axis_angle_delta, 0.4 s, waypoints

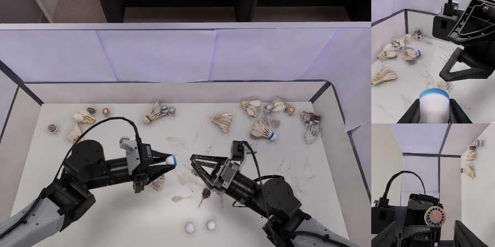R 299 -41 215, 53 84 -2, 3 -4 -100, 50. L 304 28 203, 23 -95 -22, -96 -26 11, 24. Camera 142 -10 763, 43 -1 -90, -1 -100 0

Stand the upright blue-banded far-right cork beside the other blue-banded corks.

right position: -0.9 -3.9 1.0; rotation: -0.35 -0.93 0.12 32.2; gripper: 5.0
left position: -5.1 0.1 -5.9; rotation: 0.96 0.29 0.03 30.6; gripper: 1.8
